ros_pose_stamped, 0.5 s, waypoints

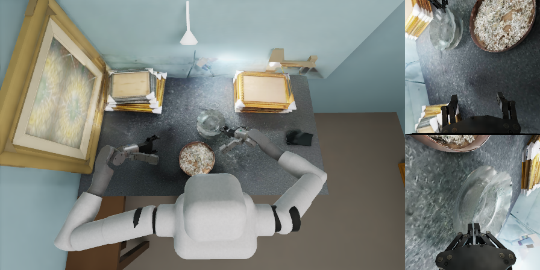R 473 -80 63, 44 58 -68, 41 55 73, 3. L 351 278 198, 38 -55 -74, -77 25 -58, 72. Camera 58 34 1259, 31 0 -95, -2 -100 -1
right_pose: {position: {x: 0.4728, y: -0.0804, z: 0.0633}, orientation: {x: 0.290, y: 0.870, z: 0.378, w: 0.127}}
right_gripper: {position: 0.0032}
left_pose: {position: {x: 0.3506, y: 0.2785, z: 0.1978}, orientation: {x: -0.497, y: 0.790, z: -0.359, w: 0.015}}
left_gripper: {position: 0.0724}

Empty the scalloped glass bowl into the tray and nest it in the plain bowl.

right_pose: {position: {x: 0.4719, y: -0.0781, z: 0.0434}, orientation: {x: 0.290, y: 0.871, z: 0.376, w: 0.123}}
right_gripper: {position: 0.0000}
left_pose: {position: {x: 0.3507, y: 0.2783, z: 0.1979}, orientation: {x: -0.497, y: 0.790, z: -0.359, w: 0.015}}
